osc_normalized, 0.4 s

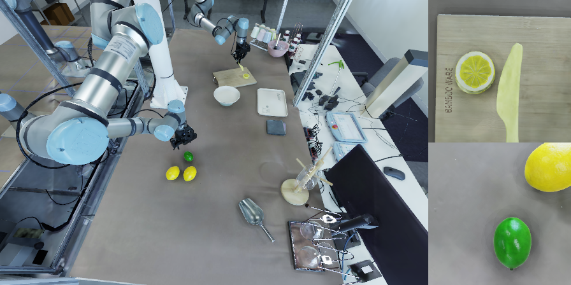R 207 -524 100, 0 0 -100, -74 -68 0, 78. L 534 350 121, 0 1 -100, -92 -39 0, 15. Camera 423 -1134 997, -4 58 -81, 100 7 1

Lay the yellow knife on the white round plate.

[0.000, 0.000, 0.000, 0.000, 0.000, 0.000, -0.78, 0.000, 0.001, 0.098, 0.000, 0.000, 0.000, 0.99]
